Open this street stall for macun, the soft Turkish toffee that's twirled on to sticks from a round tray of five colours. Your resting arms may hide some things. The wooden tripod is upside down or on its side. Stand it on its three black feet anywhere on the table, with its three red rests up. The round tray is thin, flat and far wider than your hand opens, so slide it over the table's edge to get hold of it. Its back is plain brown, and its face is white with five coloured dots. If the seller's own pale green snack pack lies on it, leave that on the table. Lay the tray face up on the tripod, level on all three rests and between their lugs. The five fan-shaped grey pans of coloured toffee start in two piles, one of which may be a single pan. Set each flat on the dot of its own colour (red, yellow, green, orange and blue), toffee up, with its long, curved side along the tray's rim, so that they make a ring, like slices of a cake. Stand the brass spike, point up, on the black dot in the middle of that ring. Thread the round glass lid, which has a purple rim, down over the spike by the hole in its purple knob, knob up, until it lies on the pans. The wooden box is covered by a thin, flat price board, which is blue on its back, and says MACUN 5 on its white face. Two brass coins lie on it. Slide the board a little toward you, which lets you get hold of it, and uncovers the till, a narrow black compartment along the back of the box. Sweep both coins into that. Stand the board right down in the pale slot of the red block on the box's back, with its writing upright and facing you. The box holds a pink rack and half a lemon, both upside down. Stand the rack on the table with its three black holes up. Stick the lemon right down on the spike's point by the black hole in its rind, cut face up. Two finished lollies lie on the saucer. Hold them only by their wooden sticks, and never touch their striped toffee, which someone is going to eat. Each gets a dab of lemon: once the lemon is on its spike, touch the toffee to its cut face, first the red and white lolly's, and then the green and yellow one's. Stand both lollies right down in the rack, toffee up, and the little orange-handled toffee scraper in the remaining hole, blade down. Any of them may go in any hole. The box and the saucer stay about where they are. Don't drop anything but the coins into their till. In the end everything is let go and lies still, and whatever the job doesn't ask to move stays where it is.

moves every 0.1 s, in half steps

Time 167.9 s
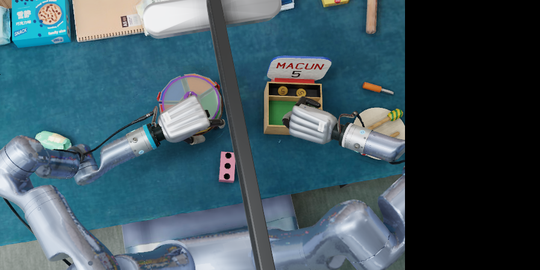C574 R563772343513589544401509512053e611675300 L502755328562578491574446539049e416693295

R501524543455528492500 L471438550472488471500
R502522539455528492500 L474440544472488471500
R505524529457526491500 L480454533481490479500
R507524521459526491500 L486466522488492486500
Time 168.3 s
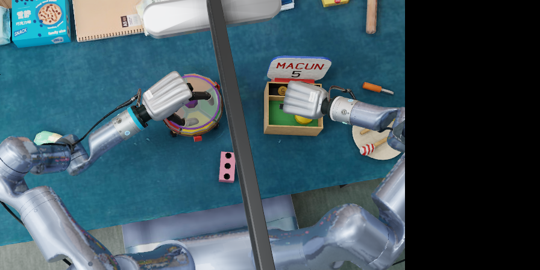C574 R563777349521597511405518527053e602667306 L498745335575564484561442553049e414691294

R506518515469520493500 L492484511493496493500
R503514509479512494500 L497494504
R502510500488504496500
hold
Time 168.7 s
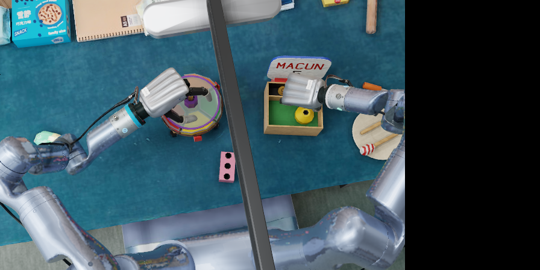C574 R565780351525596491410527533053e596665310 L497743337577561483559442556049e414690293

hold
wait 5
R502518498
R507538495
R509544493
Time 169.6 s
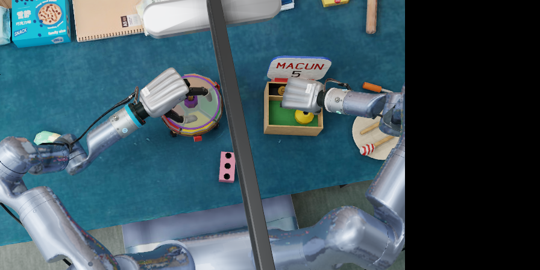C574 R566785350526596491410528532053e596669311 L497743337577561483559442556049e414690293

R507538495
R504528499
R502522498
R500510502502502502473
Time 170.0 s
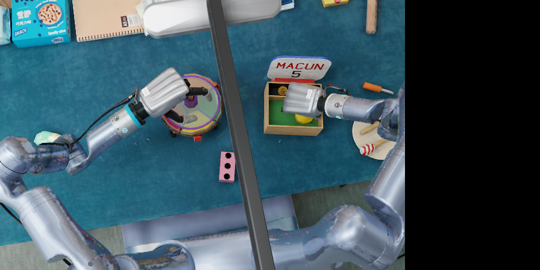C574 R567791350526596491410528533049e597675312 L497743337577561483559442556049e414690293

R498502502502502502473
R498498502500502502489
R496498499500500502489
R496498501502500500489
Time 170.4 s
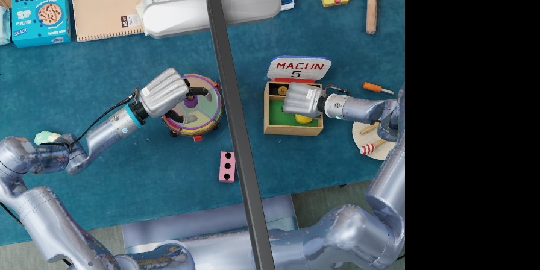C574 R567791350525596490410527534045e598675312 L497743337577561483559442556049e414690293

R498488502
R498478502
R501464504
R500456500
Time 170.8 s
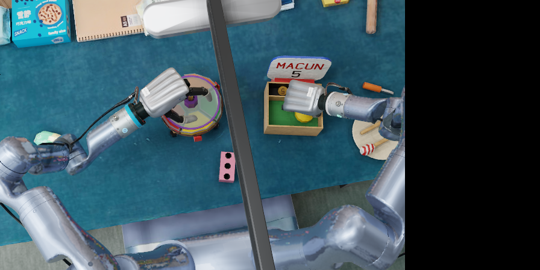C574 R567786350525596491410527534045e597671311 L497743337577561483559442556049e414690293

R502454502
R502458502
R500474502
R498490502
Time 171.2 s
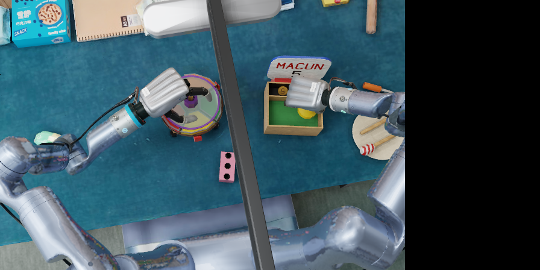C574 R567780350526596491410527534045e597665309 L497743337577561483559442556049e414690293

hold
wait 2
R496488499507500505490
R492480499514500511490
R481468493525500520490
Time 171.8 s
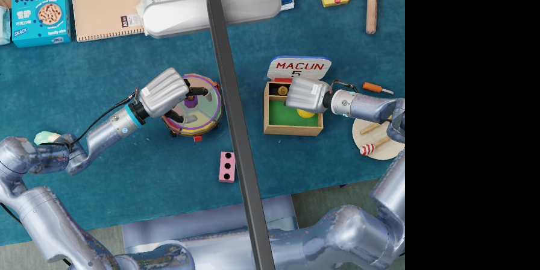C574 R566777350521598500408520534045e600666306 L497743337577561483559442556049e414690293

R473460489534500528490
R464460484537502533490
R454462482539502533490
R445466477539502535490
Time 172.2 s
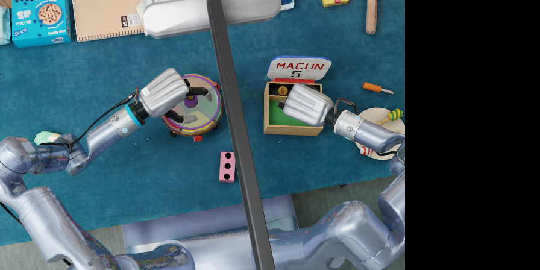C574 R558769347502596529406491534045e611676300 L497743337577561483559442556049e414690293

R443468476539500535490
R439470474537500533490
R439470476539500533490
R439472476539498533490
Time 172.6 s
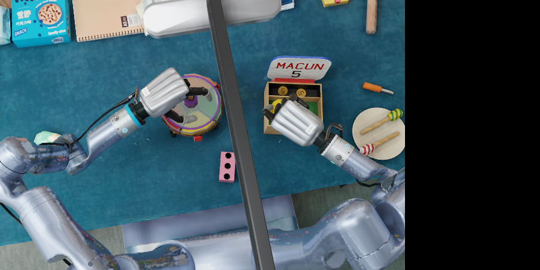C574 R546763341481582554411462526045e614698294 L497743337577561483559442556049e414691293

R439472476539498533490
R437472475539500533490 L520506501500500500515
R437472475541500533490 L538512504500500500515
R441472478539500531490 L566518505500502500509
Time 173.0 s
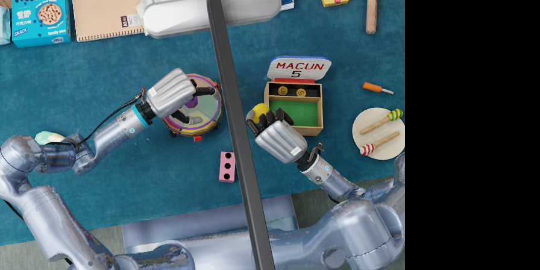C574 R533758336464557574422438510045e607721288 L502745338577561484558441556059e416693295

R446470481538500531490 L584520510500500500505
R462476486528500525490 L574520504500502500505
R473482489519500517490 L553518501
R488488496511502508490 L523512506
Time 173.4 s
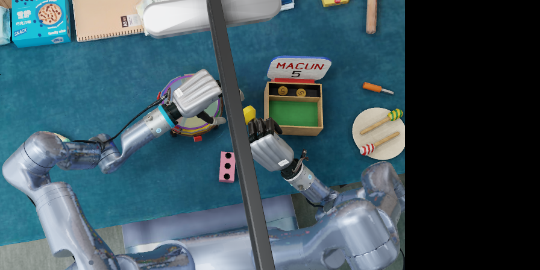C574 R526755333458538582431427498045e596734284 L515748338577561483559441556060e423698298

R496492499 L508504501
R502496502
R502496500
hold
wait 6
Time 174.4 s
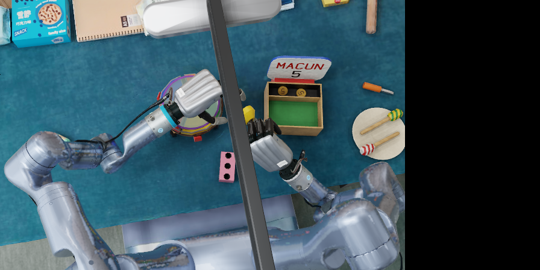C574 R525754333458536583432426497045e595735284 L516749338577562483559441556060e424699298

L512510498
L525522496
L529526495502502502500
L525522498
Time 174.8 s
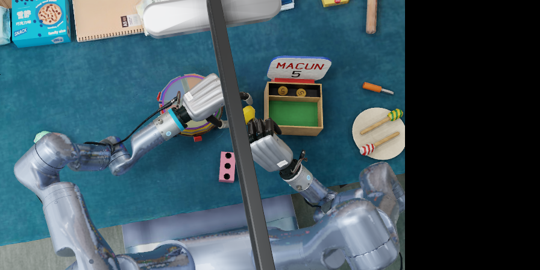C574 R525754333458536583432426497045e595735284 L521753337577562483560442555060e427703299

L520516499
L514514498
L508508501500498500472
L502502502500498500472
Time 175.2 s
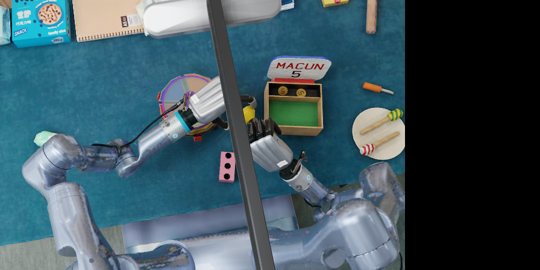C574 R525754333458536583432426497045e595735284 L523755337576562483560442555051e429705299

L498500502500500500488
L498500502500500500489
L498500502500500500489
L498500502500500500489
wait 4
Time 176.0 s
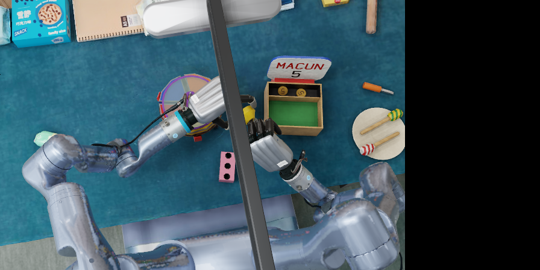C574 R525754333458536583432426497045e595735284 L523755337577562483560442555051e429705299

R500500500500500500522
R500500500500500500522
R500500500500500500512
R500500500500500500505
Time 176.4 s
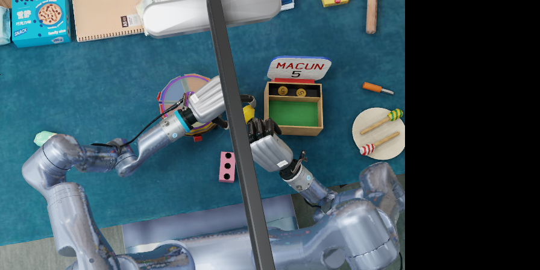C574 R525754333458536583432426497055e595735284 L523755337576562483560442555051e429705299

hold
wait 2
R506496491
R511492480
R519486461
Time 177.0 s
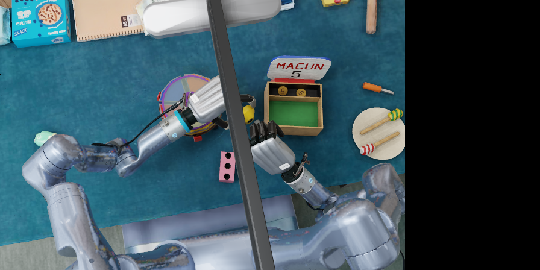C574 R527753330458535584432426497055e597734283 L523755337576562483560442555051e429705299

R525480449
R554478468 L495498503507500507490
R583478491500498502500 L490496509514500512490
R580484505e541474472 L481492517525500522490
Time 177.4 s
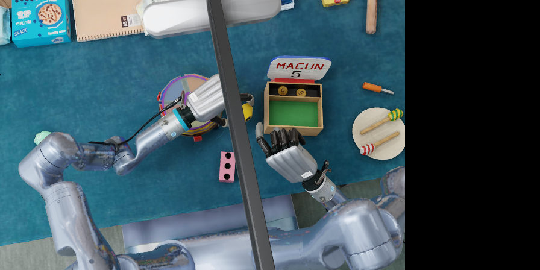C574 R539748325456535583434425497055e605729280 L521755339572569489564442550051e428702299

R561492508e533480471 L472490520535500532490
R533498508 L466482521537500534490
R510498502 L463482518537498534490
L457482515539498533490
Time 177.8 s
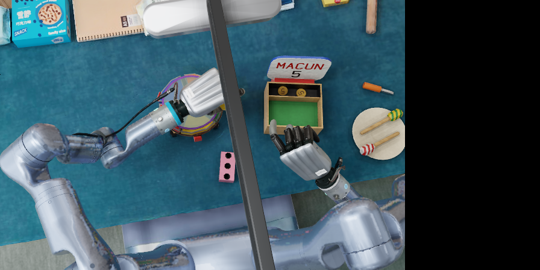C574 R545747327457535583433426497055e608727277 L514751344554583511576446537051e424692300

L456482511537500533490
Re509498481 L455480513537498534490
Re510498477 L456480511539496535490
L458484507537498533490
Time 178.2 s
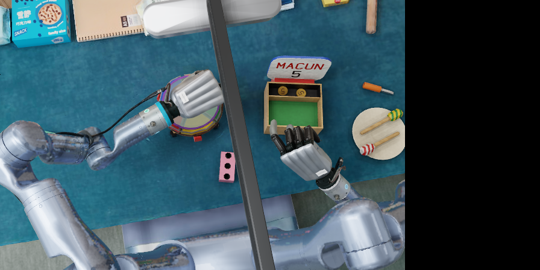C574 R545747326457535583433426497055e609728275 L503746349529586542589460522051e420681297

L459488505537498533490
R498504500 L458492507539496535490
R498504500 L465494504537496534490
Re506498487 L471500501537498534490
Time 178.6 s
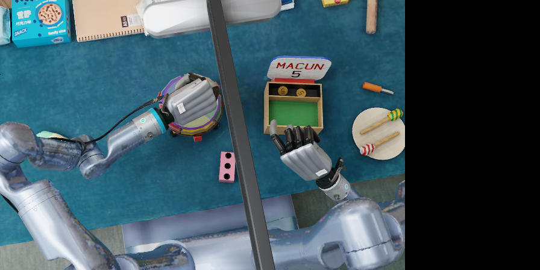C574 R545747326457535583433426497055e609728274 L494744351505573568596479515051e418677296

Re507498485 L478504500537498534490
L486512498533498532490
L495516495530500527490
L499522496517500517490
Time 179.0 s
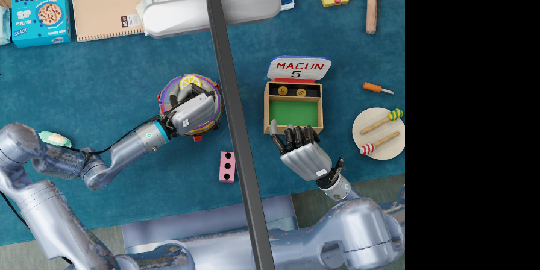C574 R545747326457535583433426497055e609728272 L491746351490554584599497514051e418681296

L500526498507500507490
L500514500
Re506498491
Re506498491
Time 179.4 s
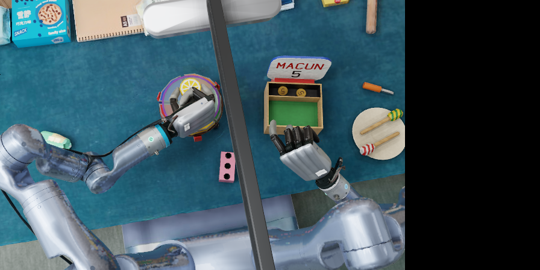C574 R545748326457535583433426497055e609728272 L491749351489552585599499514051e418684297

hold
hold
hold
L500506502
L500514502
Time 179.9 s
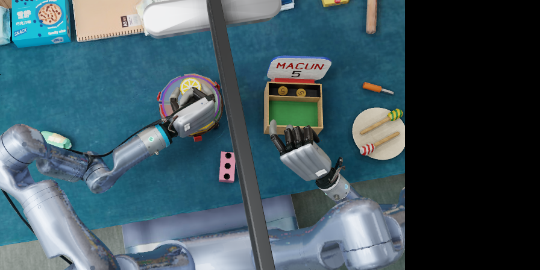C574 R545748326457535583433426497055e609728271 L491749351489551585599499513051e419684297

L500518500
L498518500502502500490
L498520500
L498522502
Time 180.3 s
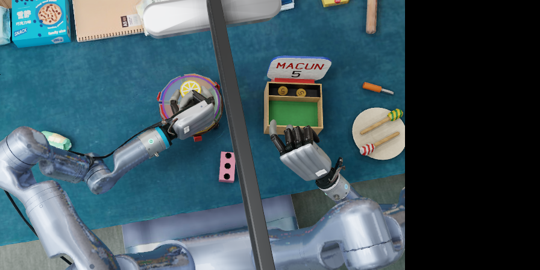C574 R545748326457535583433426497055e609728271 L491753351490550586599499513051e419688297

L500518500
L500516500
L500510500
L500504500
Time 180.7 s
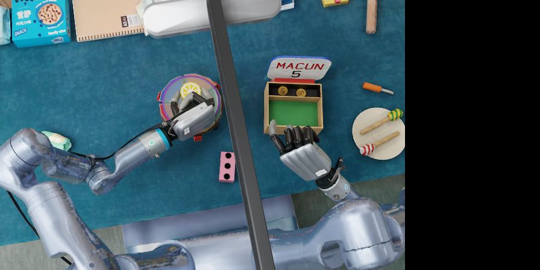C574 R545748326457535583433426497055e609728271 L491756352490550586599499513051e419690297

hold
hold
L500502498500500500519
L500502498500500500519
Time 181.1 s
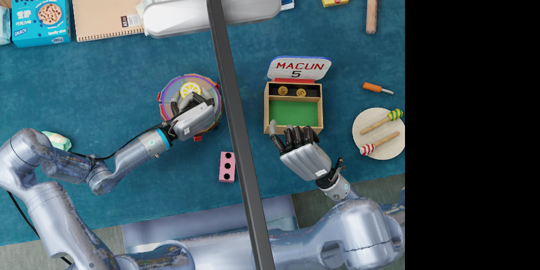C574 R545748326457535583433426497055e609728271 L491756352490550586599499513054e419690297

L500502500498500500509
L500502500498500500505
L500500500500500502505
hold
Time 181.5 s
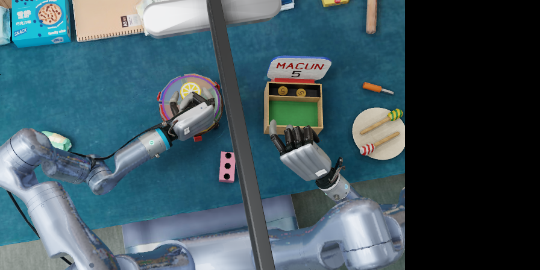C574 R545748326457535583433426497055e609728271 L491756352489551586599499513058e419690297

R513502506490504500471 L502496490
R524502512482506501471 L503490480
R548506526471514503488 L506482464
R563512535463520506500 L505476456
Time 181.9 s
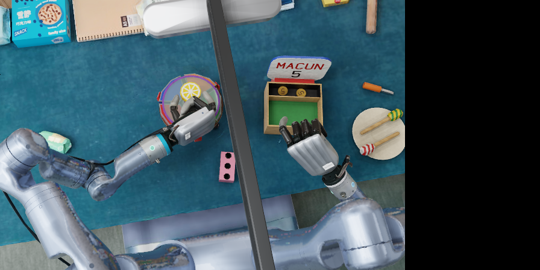C574 R551748330461547579435425513031e614722269 L491752347489550586599500513058e418687296

R574518541458522507500 L505446470
R576520545456524507500 L500420488496502497500
R579522548457526505500 L505424497
R578524545458524507500 L507446497500500500500
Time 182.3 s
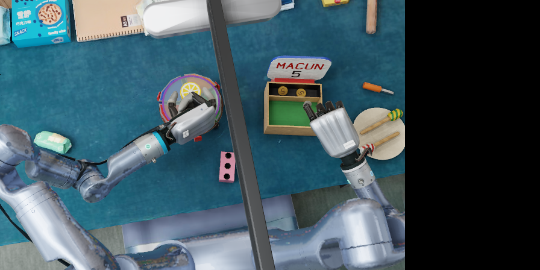C574 R566753340470569566445431547031e622710267 L491739345489550586599499513058e416676294

R579526548458526507500 L507476497
R579526548459526505500 L507492495
R577530547461526506500
R577532549461526504500
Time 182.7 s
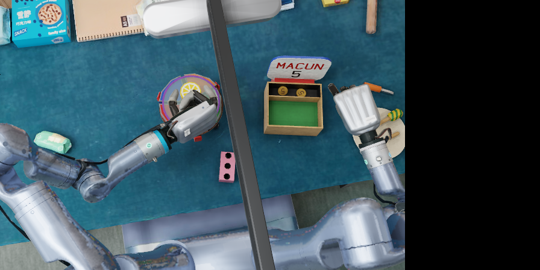C574 R583759350477585548460447574031e625698269 L492736345489550586599499513058e416674294

R575534549461528504500
R575534549461528502500
R573542549461528502500
R573544549464530500500
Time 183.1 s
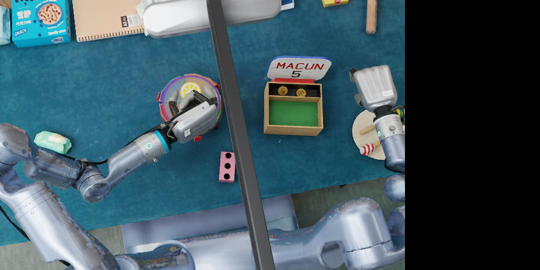C574 R599768360483595526478470593031e625687276 L492737345489550586599499513058e416674294

R569548546466532498500
R569552546468534499500
R564560543472536497500
R560564540475538494500
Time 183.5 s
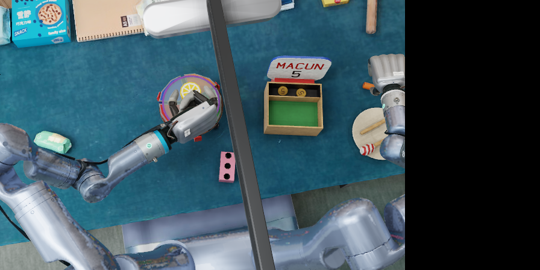C574 R614780369492599508503492600031e620687288 L492737345489551586599499513058e416674294

R545572532479540494500
R540572529485540491500
R527558519491532492500
R518540513497524493500
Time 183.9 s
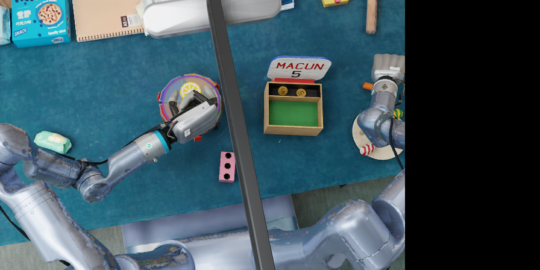C574 R622793374498600499527501596031e611695300 L492737345489551586599499513058e416674294

R511518506499512494500
R504504503
R504498503
hold
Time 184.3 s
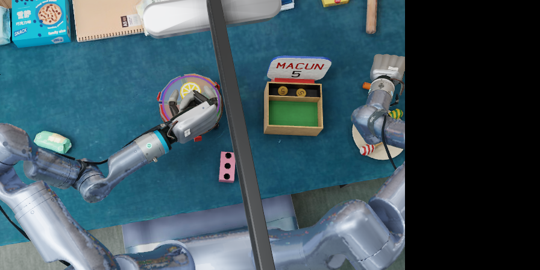C574 R622795374499600499530501595031e609698302 L492737345489551586599499513058e416674294

hold
R504496501
R504496501
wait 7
R500514500
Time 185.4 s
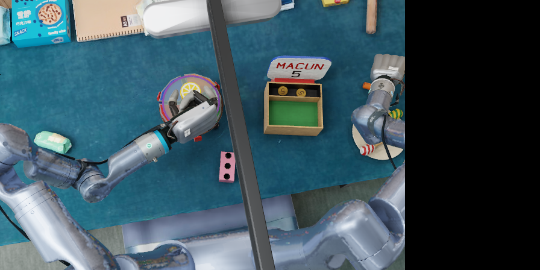C574 R623795374500600499530501595031e609698302 L492737345489551586599499513058e416674294

R500528500
R496534497
R497534495
R498528498
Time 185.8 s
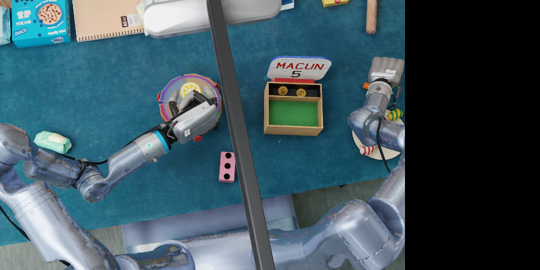C574 R623800375500600500530500595031e608702302 L492737345489551586599499513058e416674294

R497524495
R496514497500500502477
R496508497500500502477
R498506498500500500494
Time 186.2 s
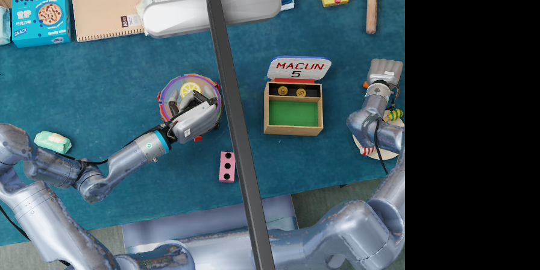C574 R623802374500600500531500595015e607705301 L492737345489551586599499513058e416674294

R498506498
R496504497
R496504497
R496504497
R496504497
R496504497
R498504498
R498504498
R498504498
R498504498
R498504498
R498504498
R498504498
R496504497
R496504497
R498504498
R498490498
R496478497
